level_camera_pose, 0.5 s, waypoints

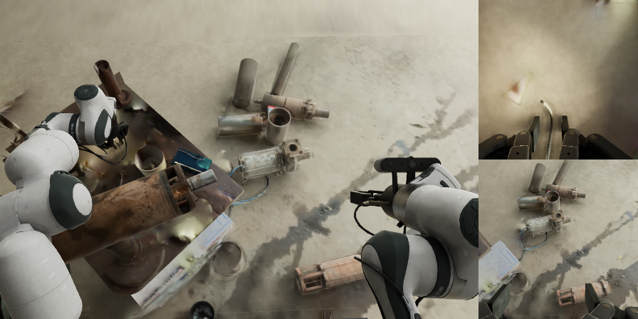R 341 767 288, -3 88 47, 100 2 2, 89. L -465 1145 637, -6 100 6, 70 0 71, 30. Camera 1158, 1 90 45, 100 -1 0
R585692322497588547600502502089 L384786409494600506570500571030

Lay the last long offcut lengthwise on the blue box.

L384787410494600506570500571000
